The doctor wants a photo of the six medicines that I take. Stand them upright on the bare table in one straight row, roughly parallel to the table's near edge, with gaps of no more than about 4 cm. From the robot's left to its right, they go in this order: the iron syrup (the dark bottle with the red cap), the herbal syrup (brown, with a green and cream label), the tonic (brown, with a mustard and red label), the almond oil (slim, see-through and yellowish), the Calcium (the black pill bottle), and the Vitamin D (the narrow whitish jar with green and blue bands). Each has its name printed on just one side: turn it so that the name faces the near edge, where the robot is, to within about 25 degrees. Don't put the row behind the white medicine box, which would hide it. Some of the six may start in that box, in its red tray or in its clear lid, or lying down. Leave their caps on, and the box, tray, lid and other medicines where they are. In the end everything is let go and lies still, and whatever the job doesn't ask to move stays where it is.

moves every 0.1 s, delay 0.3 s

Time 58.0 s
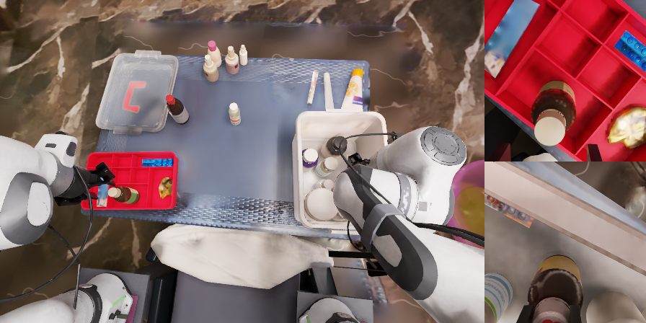C575 R575686281500600501545501411027e556547189 L399670275500600500578500562055e411557165

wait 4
R500491500
R500481500500499500490
R500461500500494500490
R500440499499490500490
R497415500499482500490
R493397501500477501490
R483389504501472501490
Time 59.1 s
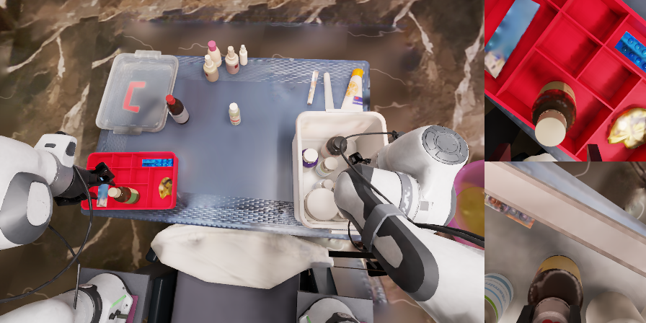C575 R576682282500600500547500412027e555547186 L398670275500600500578500562055e411557165

R475388506501468502490
R460396513500464502490
R450404520499461503490
R436423530498459503490
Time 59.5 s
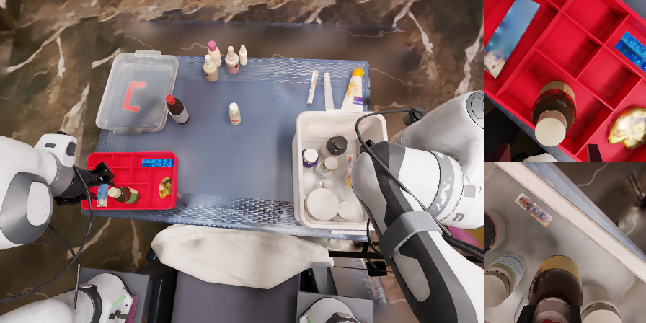C575 R575655284502600500567499426027e550547175 L398670275500600500578500562055e411557165

R427438538498457503490
R420461545497455502490
R415477550496453502490
R415493552495452502490
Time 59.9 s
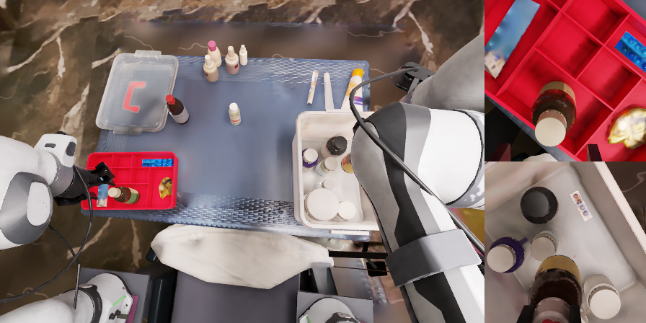C575 R560631292502600503590500456027e550547172 L398670275500600500578500562055e411557165

R415503553495452501490
R417510554495452501490
R417514555496452501490
R416515556497453502490
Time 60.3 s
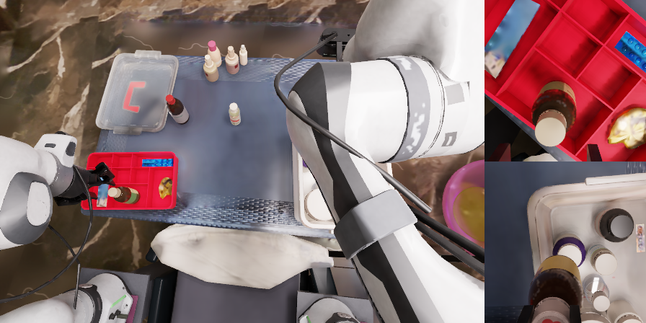C575 R535629305501600503600499500027e552547185 L398670275500600500578500562055e411557165

R416516558497453502490
R415516559498454502490
R414516559498455502490
R415519557497457502490
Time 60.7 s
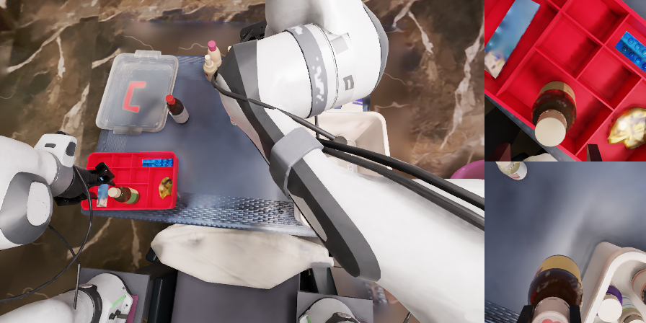C575 R512636319502600501589498545027e552552207 L398670275500600500578500562055e411557165

R417522554496459502490
R428534548496463502490
R438546541496465501490
R457555529496470501490
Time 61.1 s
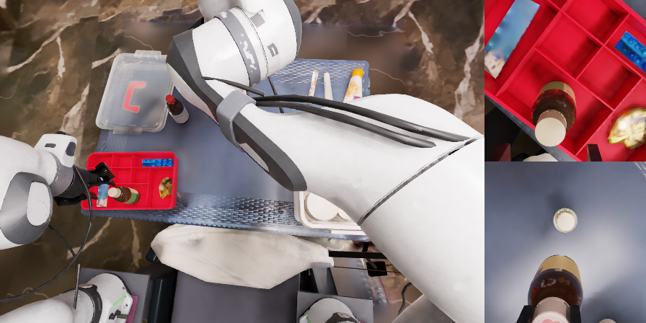C575 R488645335502600503562497579027e546566229 L398670275500600500578500562055e411557165

R472558519497473501490
R484552511498478501490
R490544508500481502490
R492533505500485501490
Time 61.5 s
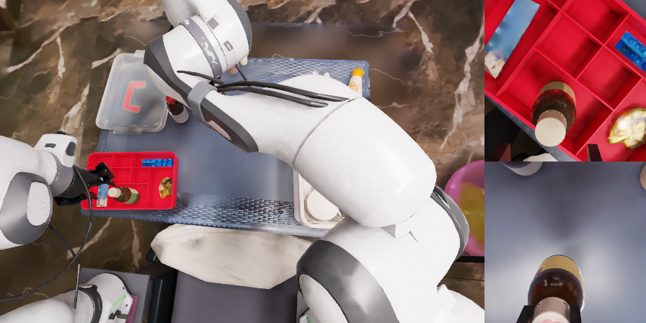C575 R474665344502600500535500594027e539582243 L398670275500600500578500562055e411557165

R493526503501488501490
R494518501501491501490
R495512500501494501490
R496503499501495500490
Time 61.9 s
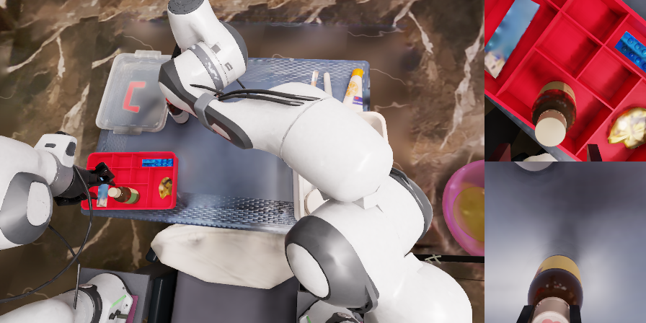C575 R473682346501600499522501598027e537591248 L398670275500600500578500562055e411557165

R496496499501496500490
R496496499501496500490
R496496499501496500490
R497496498501496500490
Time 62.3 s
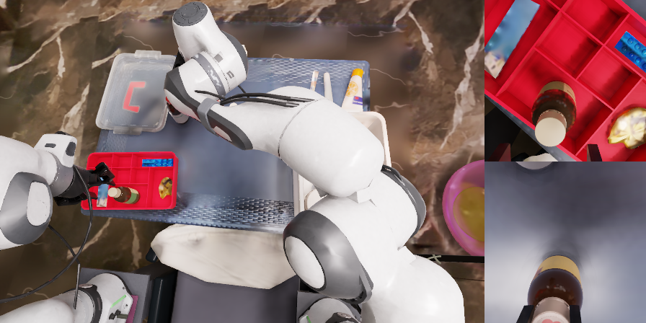C575 R472686346500600499519501598027e537593249 L398670275500600500578500562055e411557165

R497496498501496500490
R497496498
R498496497
R499496497
R500496497
R500496497
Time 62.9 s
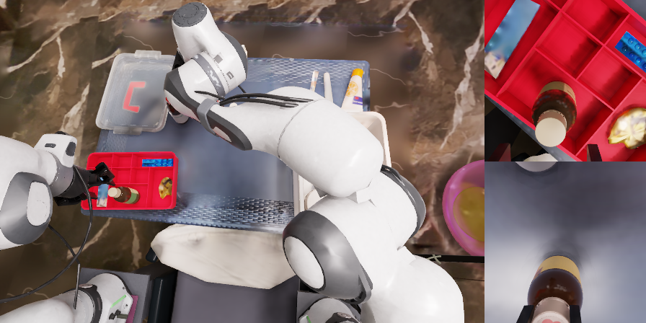C575 R471686347500600500516500599027e537593249 L398670275500600500578500562055e411557165

R501496498
R500496498
R500496499
R500496499
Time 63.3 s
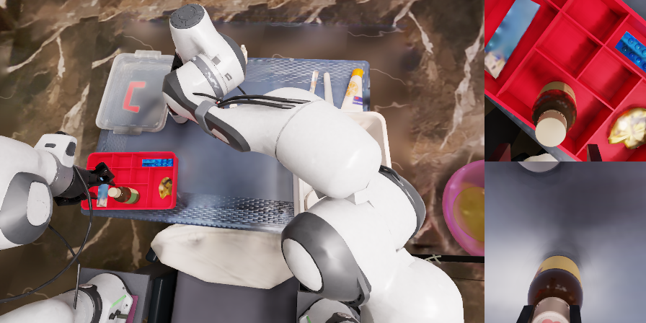C575 R471686346501600500515499599027e537592249 L398670275500600500578500562055e411557165

R500497499
hold
hold
hold
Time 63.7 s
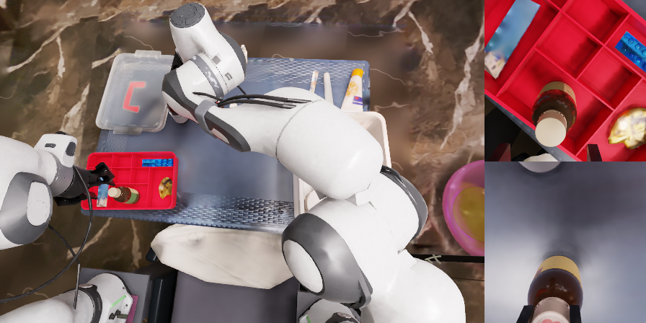C575 R471685346500600500516500599027e537591249 L398670275500600500578500562055e411557165

hold
R500503500 L499508500
R500504500 L499517500
R500506500 L498526500
R500507501 L499534499
R499506501 L500535498
R498505502 L501533498
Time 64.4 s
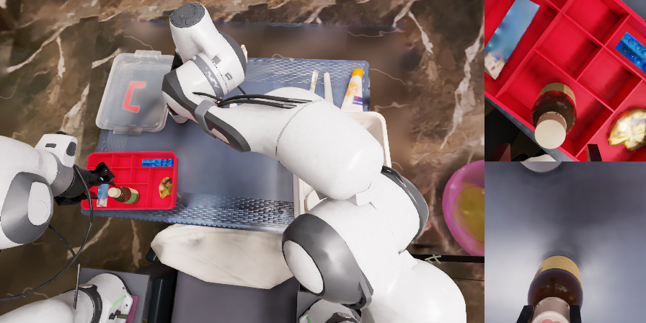C575 R471685346501600500516500599027e537591249 L398672275500600500578500562055e410556167

R498504502500500501524 L502527499
R498504503500500501524 L503522499
R498504503500500501524 L503515499
R498504503500500501517 L503510499
